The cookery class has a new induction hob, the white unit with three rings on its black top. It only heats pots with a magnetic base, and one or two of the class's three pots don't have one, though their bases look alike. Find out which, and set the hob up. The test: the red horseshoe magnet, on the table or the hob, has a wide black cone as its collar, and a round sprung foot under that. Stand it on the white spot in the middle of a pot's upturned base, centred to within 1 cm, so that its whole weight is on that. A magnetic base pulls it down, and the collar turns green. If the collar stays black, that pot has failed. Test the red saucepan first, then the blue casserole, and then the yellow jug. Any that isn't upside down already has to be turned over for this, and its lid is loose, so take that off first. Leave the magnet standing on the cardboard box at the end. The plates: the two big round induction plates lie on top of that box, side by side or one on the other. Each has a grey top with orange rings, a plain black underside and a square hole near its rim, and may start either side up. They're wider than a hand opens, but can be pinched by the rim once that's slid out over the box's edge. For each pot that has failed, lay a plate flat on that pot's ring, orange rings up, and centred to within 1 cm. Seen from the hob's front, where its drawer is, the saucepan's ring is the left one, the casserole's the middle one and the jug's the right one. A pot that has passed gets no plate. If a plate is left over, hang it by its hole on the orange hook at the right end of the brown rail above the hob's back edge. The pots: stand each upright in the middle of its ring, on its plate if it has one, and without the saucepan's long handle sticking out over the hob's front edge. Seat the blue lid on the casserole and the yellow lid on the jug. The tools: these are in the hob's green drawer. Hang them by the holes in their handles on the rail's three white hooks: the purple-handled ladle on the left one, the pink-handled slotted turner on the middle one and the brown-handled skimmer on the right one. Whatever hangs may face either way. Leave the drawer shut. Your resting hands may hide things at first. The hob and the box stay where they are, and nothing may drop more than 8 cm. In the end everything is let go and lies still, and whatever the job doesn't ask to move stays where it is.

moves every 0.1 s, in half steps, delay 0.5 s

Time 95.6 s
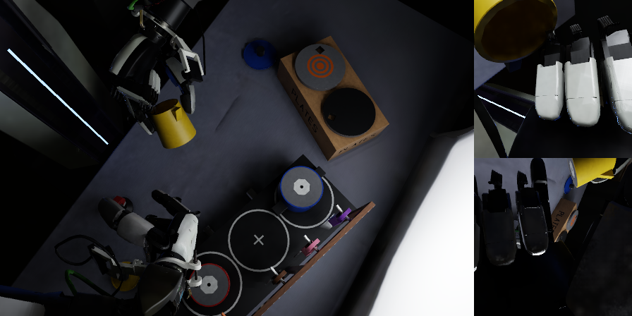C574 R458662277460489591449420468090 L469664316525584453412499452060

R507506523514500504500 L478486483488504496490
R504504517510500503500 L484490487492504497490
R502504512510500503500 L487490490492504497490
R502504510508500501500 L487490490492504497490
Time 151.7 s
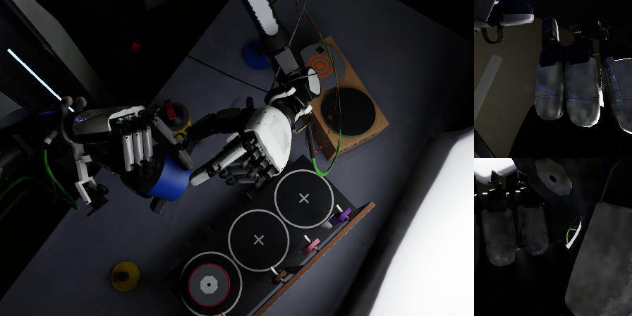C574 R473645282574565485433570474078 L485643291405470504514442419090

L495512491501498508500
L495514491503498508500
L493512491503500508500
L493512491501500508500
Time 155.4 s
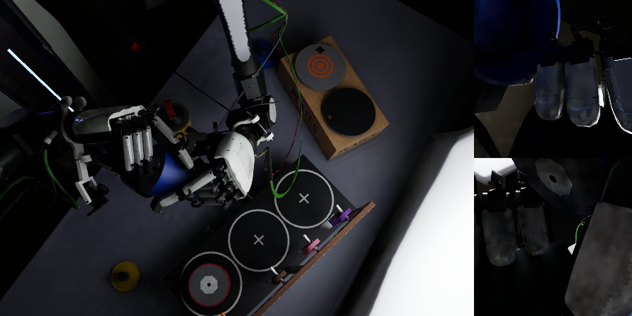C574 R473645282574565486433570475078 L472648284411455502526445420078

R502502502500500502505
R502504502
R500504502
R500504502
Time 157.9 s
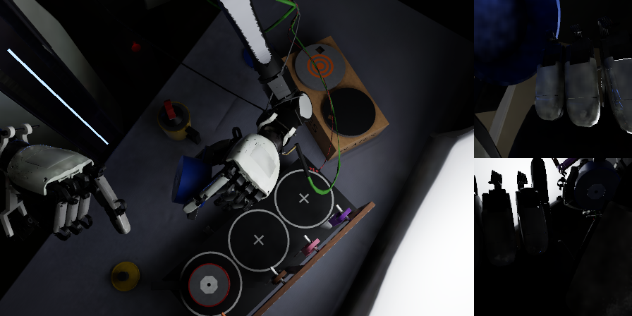C574 R446648262555582483418557510090 L483660283400494500504436423078

R455512437506520515500 L509500532498498475490
R456512441506518513500 L511502536496498469490
R462510446506516511500 L512504542497498463490
R475504462503510508500 L513502546498496461490
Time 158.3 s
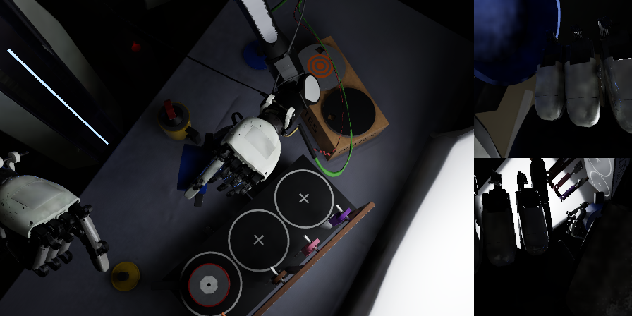C574 R439652252545588484415547523090 L484661288401510499494435424078

R487500480499506504500 L513502546496496461490
R499498496 L513504548496498461490
L511504548498498461490
L511504546498496461490
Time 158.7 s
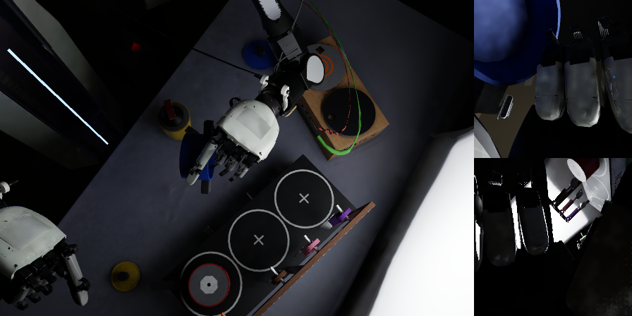C574 R430656241534593486415536538090 L487662295406533497480436426078

L511504546498496461490
L511508548497496463490
L511512550498496461490
L510524552500498462490
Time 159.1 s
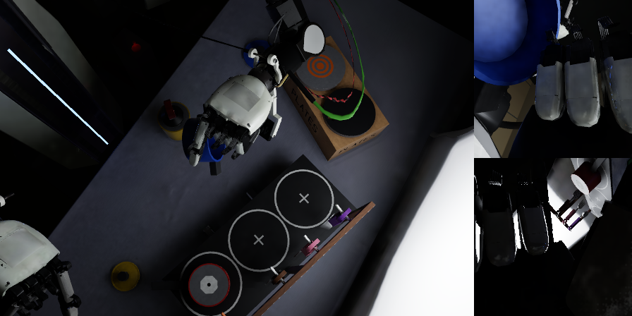C574 R427656237531594485416534541090 L489664304419558493464441428078

L509532552500500462490
L509542552500500462490
L507546552499500464490
L507546552501498466490
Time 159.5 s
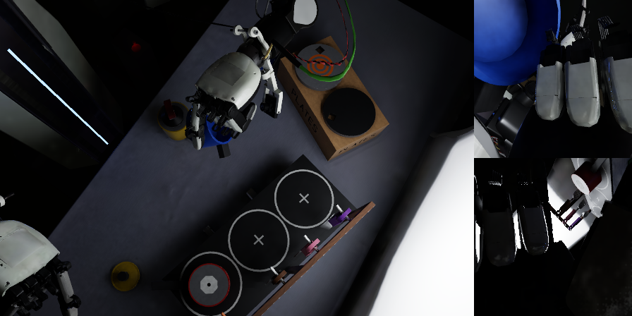C574 R427656237531594485416534541090 L492665311436576489452449429078

L507546552501498466490
L509546552501498464490
L507548552501498464490
L507548552501498466490
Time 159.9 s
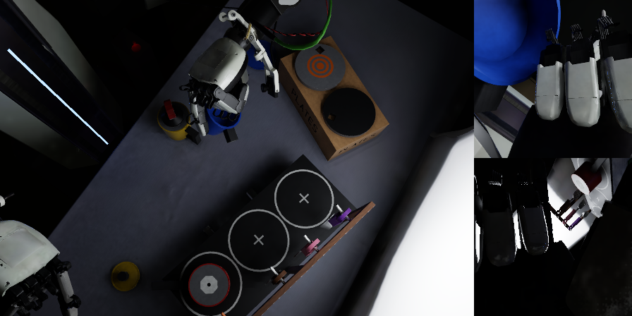C574 R427656237531594485416534541090 L495672321464592485438464431078

L503546547502498472490
L501534535503498482490
L498532524502500488490
L500528516500500488490
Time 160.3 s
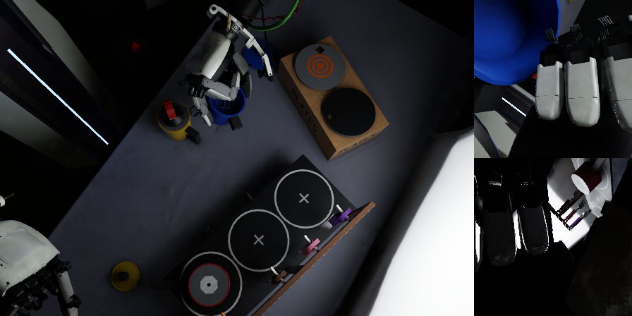C574 R427656237531594485416534541090 L497679329487598483431478431078

L500528514501498490490
L500524512501498492490
L499516510
L499514506
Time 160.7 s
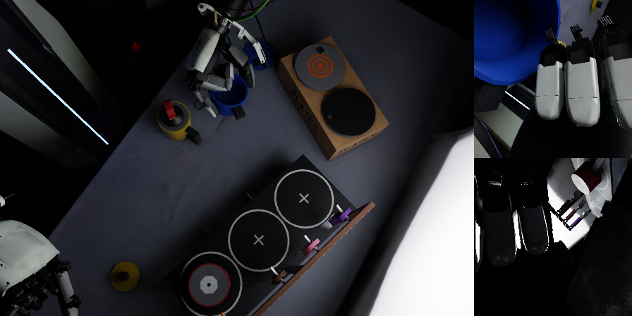C574 R427656237531594485416534541090 L499687338510598482428494431078

L499514504
L502514502498502498490
L502514502
L502514502500500498490
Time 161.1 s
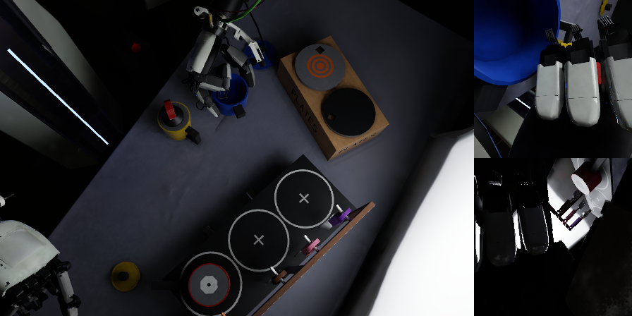C574 R427656237531594485416534542090 L499692340517597481428499431078

L502508502
L502504502
hold
hold
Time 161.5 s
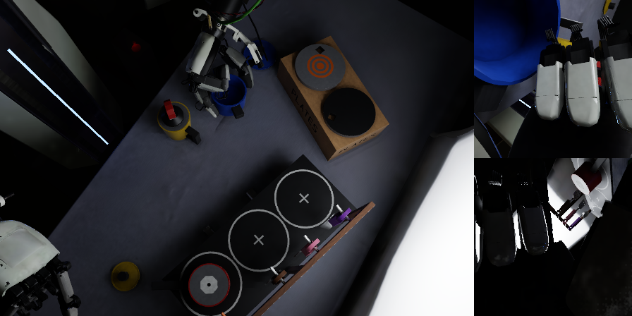C574 R427656237531594485416534542090 L499694340517597481428499431078

L504506501
L504512499502500498490
L504512499
L502512498
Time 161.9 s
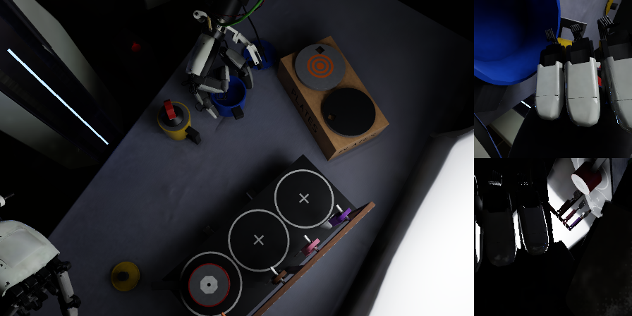C574 R427656237531594485416534542090 L498696340517597481428499431078

L500512498
L500512498
L498508498502500500521
L498506500504500501521
L498506502504500501517
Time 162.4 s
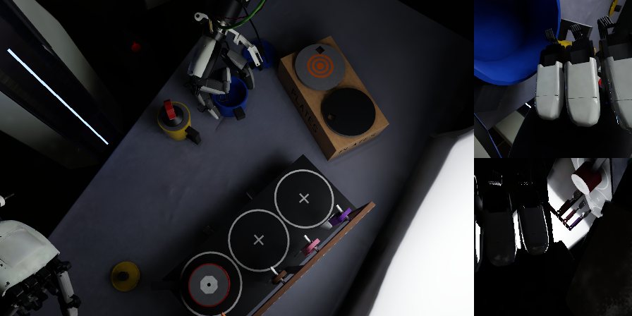C574 R427656237531594485416534542090 L499697341518597482428501431078

L498502500500500500510
L498502500500500500506
L498502500500502500505
hold
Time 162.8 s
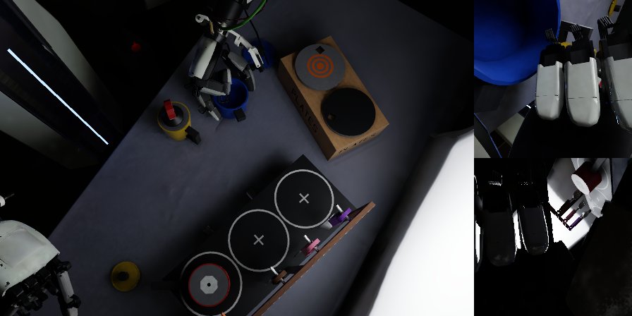C574 R427656237531594485416534542090 L500698340518597482428501431081

hold
hold
hold
hold
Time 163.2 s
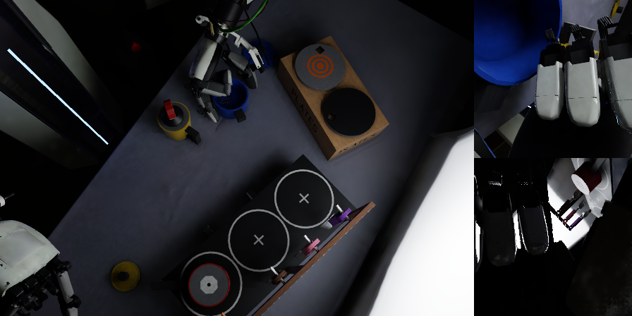C574 R427656237531594485416534542090 L500699340519597483428501431090

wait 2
L498496502
L495490503
L491474509
L488460514
L492444503499492496500
L498432490497486493500
L503422468495476491487
L509414451494470489487
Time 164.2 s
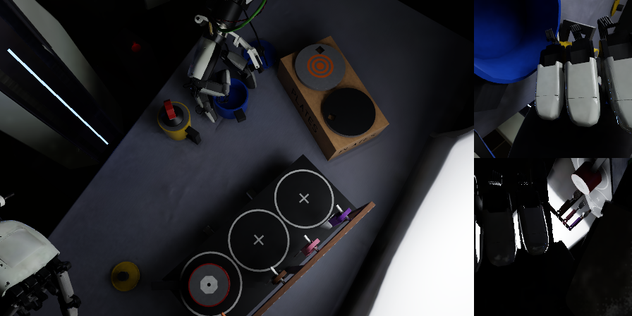C574 R427656237531594485416534542090 L499698341518597482427501431091

L505410450495464491474
L500410460497462492478
L517432478499462492469
L537452493501464494478
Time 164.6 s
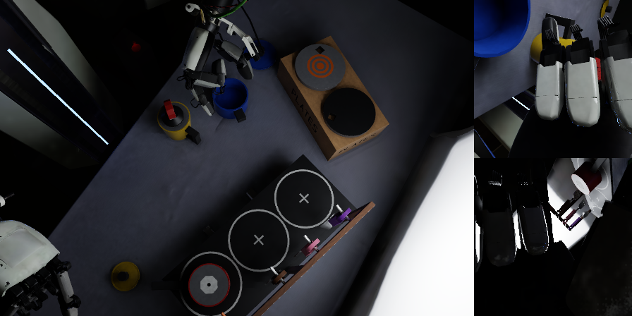C574 R427656237531594485416534542090 L497690341521596482430502428091

L562478507505470495484
L573490513505474495493
L579498516505476493500
L549500509503484496500
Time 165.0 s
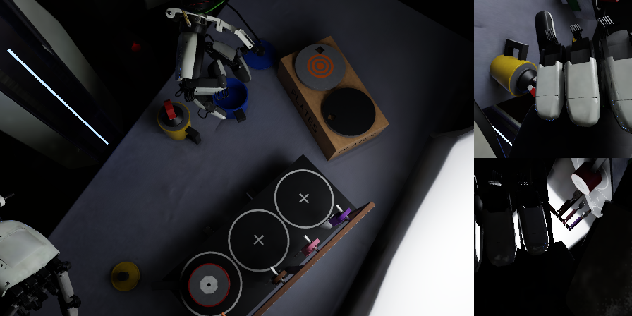C574 R427656237531594485416534542090 L500671331533593486451504413063

L545502509502486498500
L559500513502480498500
L576498517504476499500
L551498514502484498500
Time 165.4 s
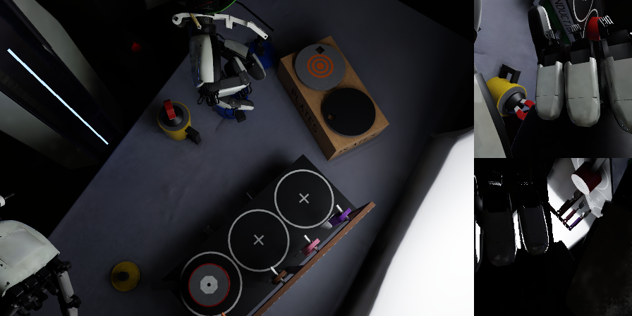C574 R427656237531594485416534542090 L509667332538592494467507406043

L551498514502484498500
L558502519502476502500
L570498520502474502500
L571498525503470507500
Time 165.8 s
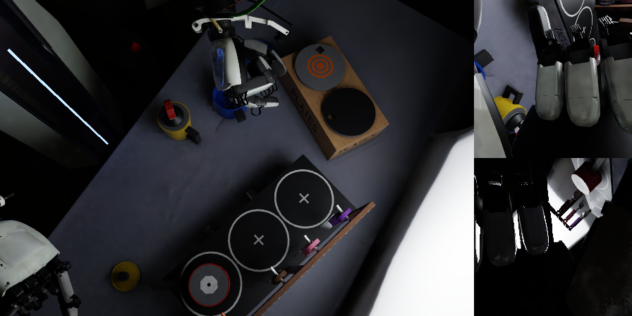C574 R427656237531594485416534542090 L522667334540592502481510402043

L573498527503470507500
L557500523501476506500
L557500525501472510500
L561500527498466514500
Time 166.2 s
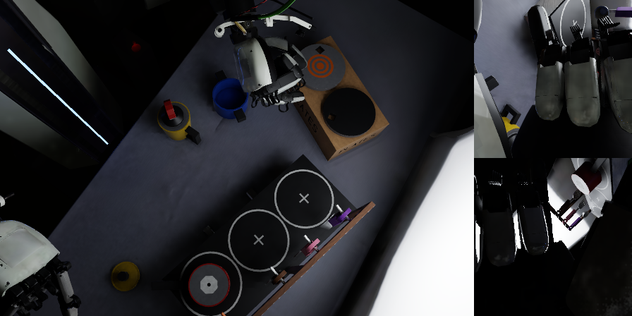C574 R427656237531594485416534542090 L533667337539591509495512401043

L559500527497466520500
L552502528497466522500
L540504518492468527500
L530504515492472527500
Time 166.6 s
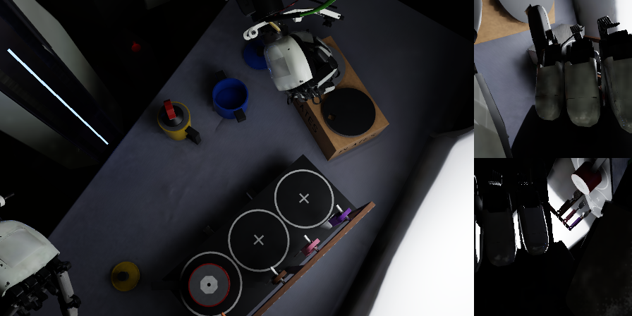C574 R427656237531594485416534542090 L546666342533593517512514402043

L521502507490474529500
L514502502489478531500
L505498495487482534500
L498494490485484534500
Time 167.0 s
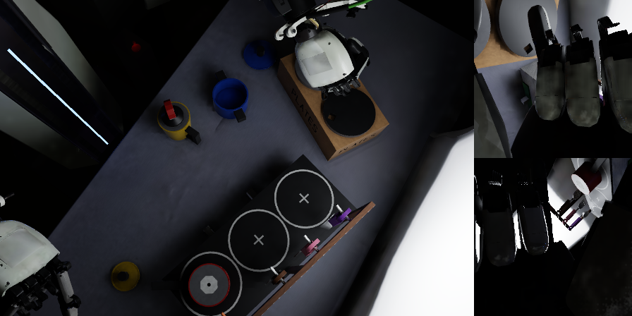C574 R427656237531594485416534542090 L556667347516597520532514406043

L490490482485486534500
L487486478483490536500
L483482475483494536500
L481480475481494534500
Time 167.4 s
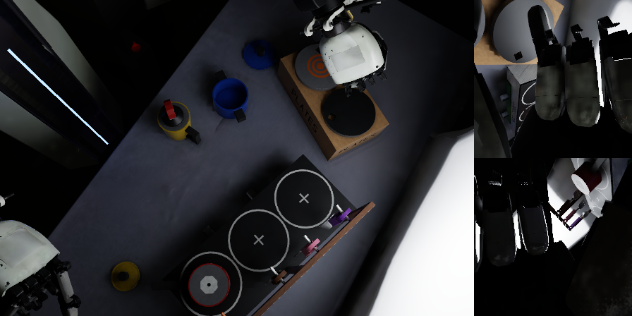C574 R427656237531594485416534542090 L560667349493599515544516412043

L486492496489492531500
L492506515498490530500
L502522543510488526500
L509532560517486521500
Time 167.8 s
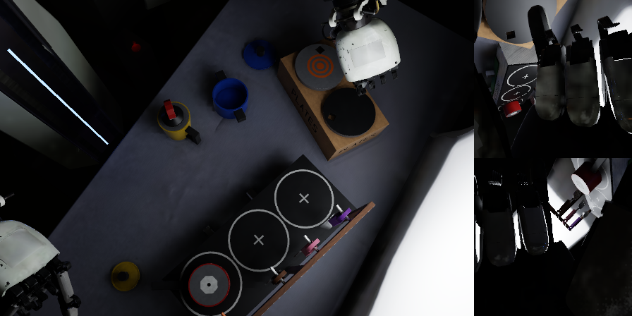C574 R427656237531594485416534542090 L558665345469595503547518414043

L508530554516488516500
L507526550514488514500
L503522545512488512500
L502520541513490510500
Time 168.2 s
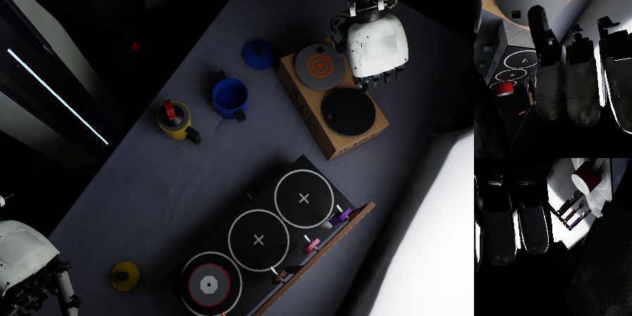C574 R427656237531594485416534542090 L555664346450587496548523415043

L501516535509492507500
L501510522507494507500
L499508518505496507500
L500508516505496505500
